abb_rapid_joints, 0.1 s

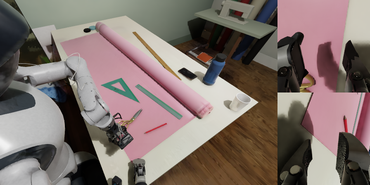R joints -98 9 57 -111 -113 25 -27, 322 -255 26, 44 80 -39, 28 30 91, 30. L joints 5 -80 3 -107 30 12 -66, 315 -131 48, 26 -39 -88, -97 -9 -24, 46. Camera 216 -409 748, 39 55 -74, 82 -58 0
T_ROB_R: MoveAbsJ [-97.9,8.9,57.2,-111.2,-112.5,25.4,-27.2], vmax, fine, tool0;
T_ROB_R: g_MoveTo 30.2;
T_ROB_L: MoveAbsJ [5.5,-80.0,3.1,-106.8,30.0,12.3,-66.0], vmax, fine, tool0;
T_ROB_L: g_MoveTo 45.7;

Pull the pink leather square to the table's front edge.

T_ROB_R: g_MoveTo 29.4;
T_ROB_L: MoveAbsJ [6.3,-80.8,4.0,-105.9,30.7,12.4,-65.2], vmax, fine, tool0;
T_ROB_L: g_MoveTo 45.1;
